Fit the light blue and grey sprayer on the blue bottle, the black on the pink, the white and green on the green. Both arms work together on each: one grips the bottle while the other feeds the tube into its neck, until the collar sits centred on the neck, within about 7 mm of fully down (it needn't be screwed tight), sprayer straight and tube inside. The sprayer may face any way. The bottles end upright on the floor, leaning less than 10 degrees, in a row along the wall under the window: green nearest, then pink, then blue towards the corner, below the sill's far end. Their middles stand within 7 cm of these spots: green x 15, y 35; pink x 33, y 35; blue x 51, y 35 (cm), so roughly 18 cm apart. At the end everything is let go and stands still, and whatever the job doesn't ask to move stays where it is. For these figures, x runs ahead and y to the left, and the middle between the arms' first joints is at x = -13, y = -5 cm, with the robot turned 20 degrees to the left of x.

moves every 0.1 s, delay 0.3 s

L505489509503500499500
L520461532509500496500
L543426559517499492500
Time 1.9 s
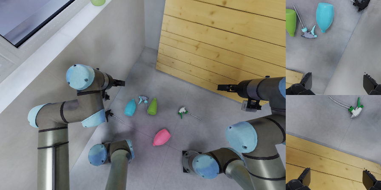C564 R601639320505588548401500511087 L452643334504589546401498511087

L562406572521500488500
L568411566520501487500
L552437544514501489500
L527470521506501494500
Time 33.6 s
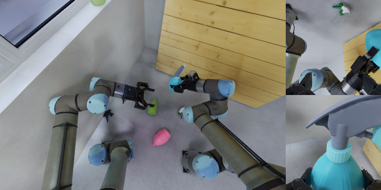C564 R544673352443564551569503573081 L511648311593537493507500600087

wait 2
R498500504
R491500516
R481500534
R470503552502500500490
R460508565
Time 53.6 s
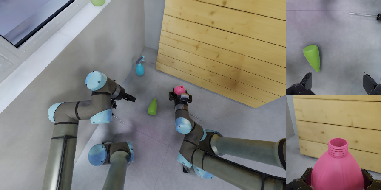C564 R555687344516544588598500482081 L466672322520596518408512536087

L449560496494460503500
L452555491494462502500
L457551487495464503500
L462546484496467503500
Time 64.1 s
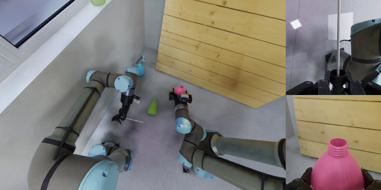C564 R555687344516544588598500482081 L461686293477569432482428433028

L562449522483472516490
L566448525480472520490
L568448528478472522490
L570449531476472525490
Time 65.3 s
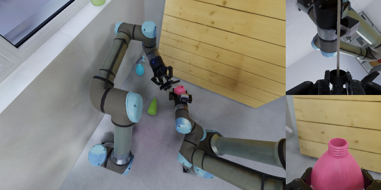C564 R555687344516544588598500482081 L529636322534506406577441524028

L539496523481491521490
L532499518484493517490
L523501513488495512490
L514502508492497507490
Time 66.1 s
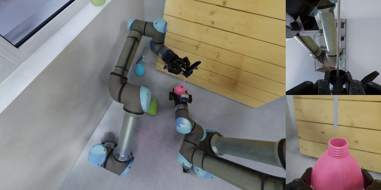C564 R555687344516544588598500482081 L555630337556489418582498557028

hold
R498497498
R496493497
R496490497 L500503500
R498491499 L500506500
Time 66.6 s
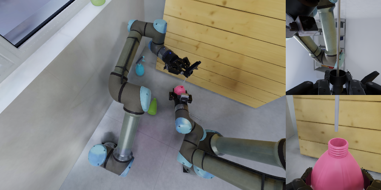C564 R555687344516544588598500482081 L556631337557489418582499557028

R499490500 L500511500
R499488500 L500512500
R499486500 L500513500
R499488500 L500511500
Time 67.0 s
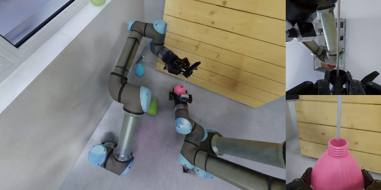C564 R554684343516544588598500482081 L556632337557489418582499557028

R499489501 L500510500
R499491500 L500509500
R500491500 L500509500
R500492500 L500508500
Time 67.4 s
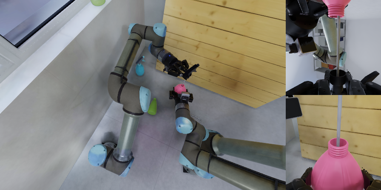C564 R554679343516544588598500482081 L556637337557489418582499557028

R500492500 L500507500
R499493500 L500507500
R499495500 L500506500
R499495500 L500505500
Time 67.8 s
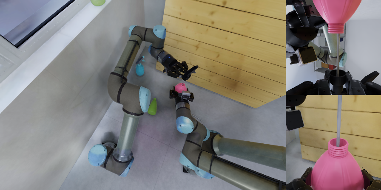C564 R554677343516544588598500482081 L556639337557489418582499557028

R500495500 L500504500
R500495500 L500504500
R499495500 L500504500
R499496500 L500504500
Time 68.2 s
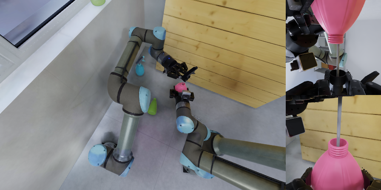C564 R554675343516544588598500482081 L556641337557489418582499557028

R499496500 L500503500
R500497500 L500503500
R500496500 L500503500
R500496500 L500503500
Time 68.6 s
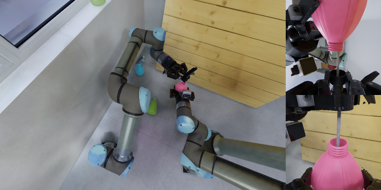C564 R554674343516544588598500482081 L556643337557489418582499557028

R499496501 L500503500
R499497500 L500503500
R499497500 L500503499
R500497500 L500502500
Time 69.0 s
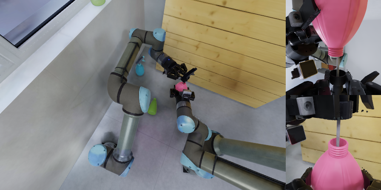C564 R554673343516544588598500482081 L556644337557489418582499557028

R500496501 L500502500
R500496500 L500503500
R499497500 L500504500
R499498500 L500502500
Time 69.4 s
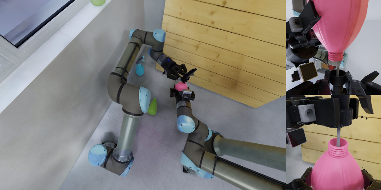C564 R554672343516544588598500482081 L556645337557489418582499557028

hold
hold
hold
hold
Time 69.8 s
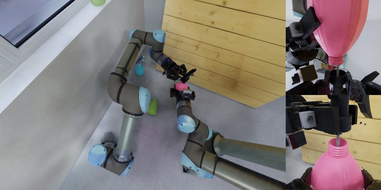C564 R554671343516544588598500482081 L556645337557489418582499557028

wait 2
L499505498501500500490
L499510495502500500490
R499500500500493501490 L499514496
R498500500500485500490 L500513498
R498501500500479499490 L500510500
R498501500500479499490 L500508500
R498501499499479499490 L500506501
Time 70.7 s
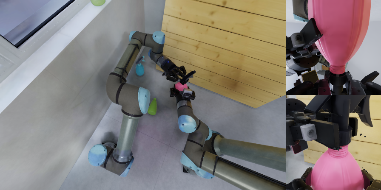C564 R554671343512544589599501487081 L555649336557490418582498557028

R498502499499479499490 L500505501
R498502499500478499490 L500505501
R498502499500478499490 L500505500
R498501499500478499490 L500505500
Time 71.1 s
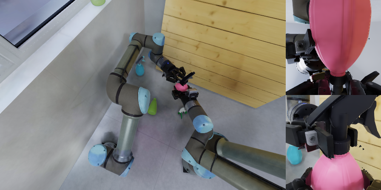C564 R553671343488544589599500513081 L555651336557491418582498557028

R497500499500478499490 L500504501
R498500499500486500490 L500503501
R499500499500494500490 L500503501
L500502500500500500514
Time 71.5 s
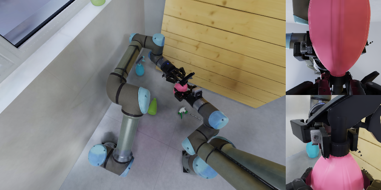C564 R552671343462545581590499543081 L555652336557490418582498557029

L500501501500500500514
L500501501500500500514
L500501501500500500510
L498502504
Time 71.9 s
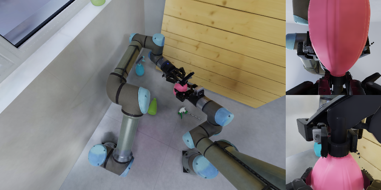C564 R551671343458545579588499548081 L555652336557491418582498557032

L495502507
L494502509
L494502508
L495502507
